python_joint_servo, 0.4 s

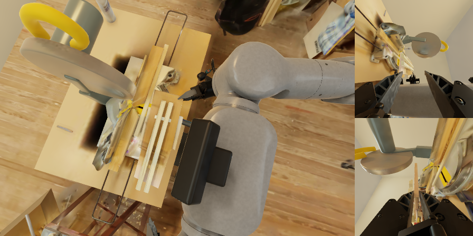R joints 8 72 -71 -121 86 30 55, 137 -189 196, 81 59 -2, -2 -1 -100, 9. L joints 37 34 37 -118 -102 14 -75, 105 240 257, 51 -85 -8, -2 -10 99, 48. Camera 96 -8 848, 5 -16 -99, -96 -29 0
right.servo_j([0.140, 1.251, -1.235, -2.114, 1.508, 0.524, 0.964])
right.gripper.move(0.009)
left.servo_j([0.648, 0.594, 0.648, -2.063, -1.777, 0.242, -1.313])
left.gripper.move(0.048)

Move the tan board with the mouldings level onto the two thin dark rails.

right.servo_j([0.162, 1.252, -1.305, -2.204, 1.474, 0.524, 0.879])
right.gripper.move(0.000)
left.servo_j([0.595, 0.467, 0.818, -1.970, -1.770, 0.174, -1.392])
left.gripper.move(0.047)
